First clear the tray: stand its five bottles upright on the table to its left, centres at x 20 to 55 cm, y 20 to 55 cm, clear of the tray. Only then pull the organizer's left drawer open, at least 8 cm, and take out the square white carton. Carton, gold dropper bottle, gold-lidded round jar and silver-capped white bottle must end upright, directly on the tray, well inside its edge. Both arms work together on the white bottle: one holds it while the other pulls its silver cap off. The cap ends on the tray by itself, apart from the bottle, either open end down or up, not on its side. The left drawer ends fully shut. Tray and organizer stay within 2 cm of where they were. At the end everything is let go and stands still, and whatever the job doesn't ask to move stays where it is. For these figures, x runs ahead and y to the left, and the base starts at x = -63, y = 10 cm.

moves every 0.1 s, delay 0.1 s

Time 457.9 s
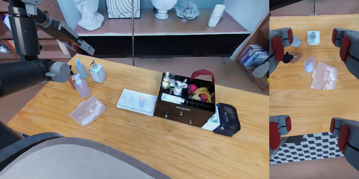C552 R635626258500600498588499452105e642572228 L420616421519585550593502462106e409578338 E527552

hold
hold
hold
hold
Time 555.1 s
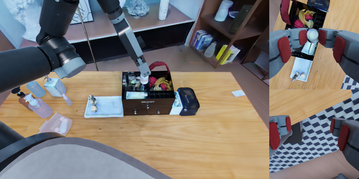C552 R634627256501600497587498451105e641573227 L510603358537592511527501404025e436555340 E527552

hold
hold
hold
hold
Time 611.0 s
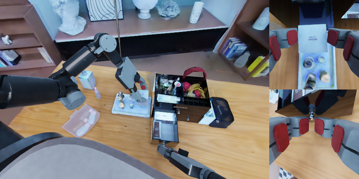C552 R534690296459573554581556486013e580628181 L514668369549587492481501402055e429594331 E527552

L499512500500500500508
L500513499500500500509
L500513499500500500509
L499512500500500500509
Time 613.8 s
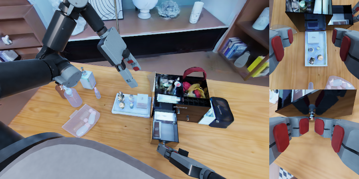C552 R534690296459573554581556486013e580628181 L501629371549587492480502402106e425575340 E527552

hold
R501500506
R502500512
R503499514
R502499514
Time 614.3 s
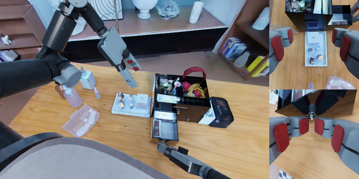C552 R534690299458573554582556486013e581628184 L501629371549587491480502402106e425575340 E527552

R502500511
R502500511
R502500513
R502499514
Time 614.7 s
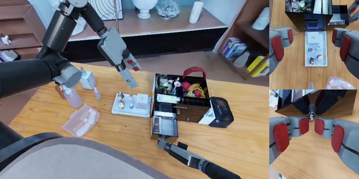C552 R535690304458573554582556486013e582628189 L501629371549587491480502402106e425575340 E527552

R502499514
R501500510
R502500510
R502500513
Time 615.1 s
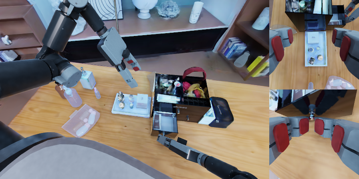C552 R536690309458573554582556486013e583627194 L501629371549587491480502402106e425575340 E527552

R502499514
R502499514
R502500510
R502500510
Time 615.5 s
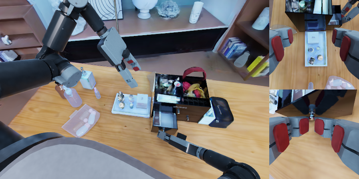C552 R537690314458573554581556486013e584626200 L501629371549587491480502402106e425575340 E527552

R502500513
R502499515e508497513
R502499514e509497513
R502500510
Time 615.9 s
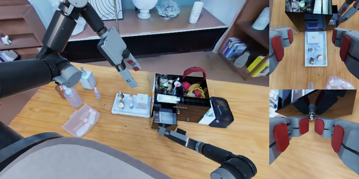C552 R537690320458573554581556486013e585625205 L501629371549587491480501402106e425575340 E527552

R502500511
R502501512
R502499514
R503500514
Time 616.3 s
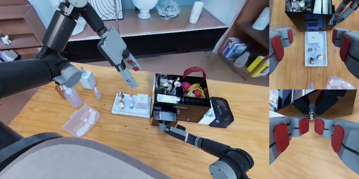C552 R538690325458573554581556486013e587623209 L501629371549587491480501402106e425575340 E527552

R502500510
R502500510
R502499513e509494512
R502499514e510494513
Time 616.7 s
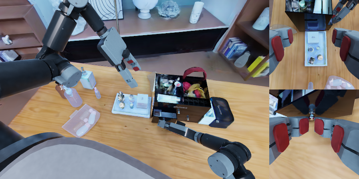C552 R539691330459573554581556486013e588621214 L501629371549587491480501402106e425575340 E527552

R503500514
R502500510
R502499509
R502500511
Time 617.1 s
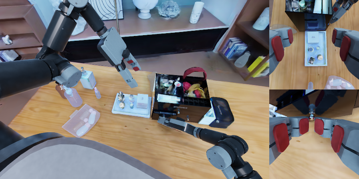C552 R540691335459574554581556486013e590619219 L501629371549587491480501402106e425575340 E527552

R501500509
R501500506
R501500503500500500532e508498503
R500500500500500500532e509499500
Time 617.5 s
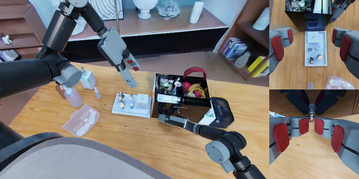C552 R540690338458573554581557486023e591617222 L501629371549587491480501402106e425575340 E527552

R501500500501500500511
hold
R500499494
R499497488
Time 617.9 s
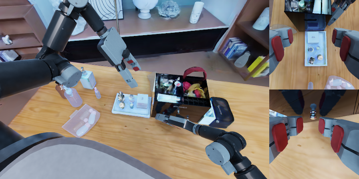C552 R540689338458572555581557486043e592617222 L501629371549587491480501402106e425575340 E527552

R498497486
R498498488
R498480482500500500514
R497461475500500500513
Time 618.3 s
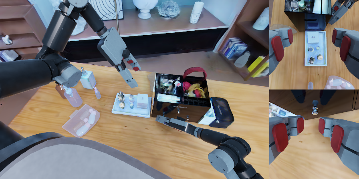C552 R539686333458572555581557487048e592619217 L501629371549587491480501402106e425575340 E527552

R496457483500500500540
R498459491500500500540
R498459494501500500526
R498457495501500501517
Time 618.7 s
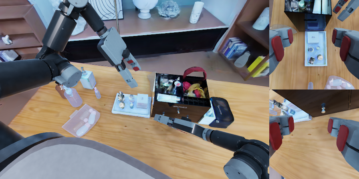C552 R539670326459573554582556486097e593620216 L501629371549587491480501402106e425575340 E527552

R498459493500500501506
R498459494
R498476497e493496508
R499493500e494500501
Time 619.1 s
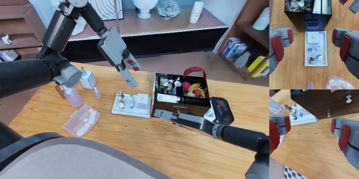C552 R539653323459573555581556486106e592617222 L501629371549587491480501402106e425575340 E527552

hold
hold
hold
hold
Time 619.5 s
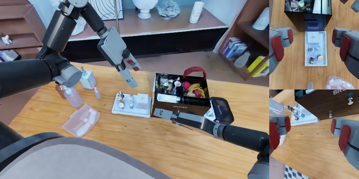C552 R538652323458573555581557486106e591617222 L501629371549587491480501402106e425575340 E527552

hold
hold
hold
hold
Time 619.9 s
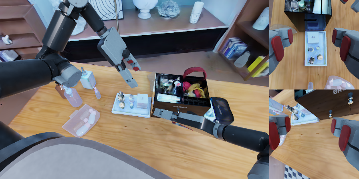C552 R538652323458573555581557486106e591617222 L501629371549587491480501402106e425575340 E527552

hold
hold
hold
hold
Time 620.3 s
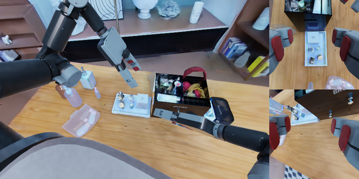C552 R538652323458573555581557486106e591617222 L501629371549587491480501402106e425575340 E527552

hold
hold
hold
hold
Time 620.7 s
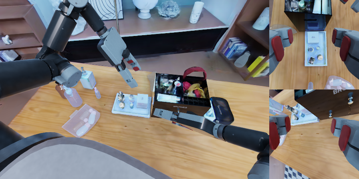C552 R538652323458573555581557486106e591617222 L501629371549587491480501402106e425575340 E527552

done
